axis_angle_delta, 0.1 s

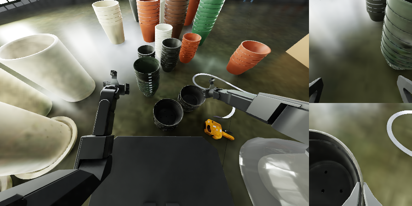R 668 -374 190, 69 18 -70, 25 -97 0, 5. L 612 263 330, 85 7 -52, 0 -99 -14, 99. Base. Camera 218 24 768, 50 1 -86, 1 -100 -1

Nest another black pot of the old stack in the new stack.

right position: 0.6 -0.1 -2.0; rotation: -0.36 -0.38 -0.85 0.6; gripper: 0.0
left position: 0.0 0.0 0.0; rotation: -0.06 0.99 -0.15 0.1; gripper: 9.9
base: 0.0 0.0 0.0
